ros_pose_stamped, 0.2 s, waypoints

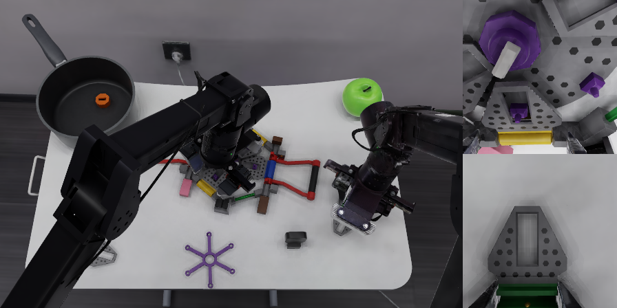R 292 -263 15, -23 15 -96, 53 85 0, 39. L 339 16 26, -18 16 -97, -69 -73 1, 58. Camera 19 -13 841, 42 -2 -91, 0 -100 2
right_pose: {position: {x: 0.2915, y: -0.2626, z: 0.0146}, orientation: {x: -0.273, y: -0.952, z: -0.039, w: 0.131}}
right_gripper: {position: 0.0394}
left_pose: {position: {x: 0.3395, y: 0.0163, z: 0.0262}, orientation: {x: -0.922, y: 0.366, z: 0.116, w: 0.041}}
left_gripper: {position: 0.0581}

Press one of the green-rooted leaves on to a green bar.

right_pose: {position: {x: 0.2916, y: -0.2625, z: 0.0146}, orientation: {x: -0.273, y: -0.952, z: -0.039, w: 0.131}}
right_gripper: {position: 0.0000}
left_gripper: {position: 0.0578}
